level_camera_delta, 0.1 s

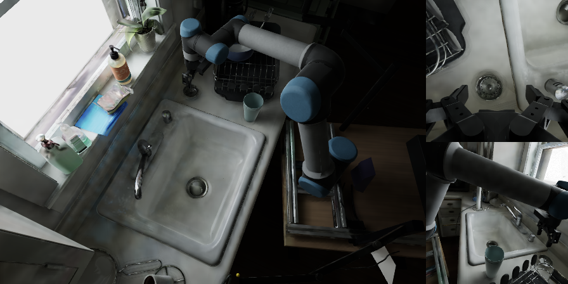R -80 975 809, 0 100 -1, -56 -1 -83, 85. Camera 1142, 0 89 45, 100 0 0

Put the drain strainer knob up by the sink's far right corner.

R524457472500500501501
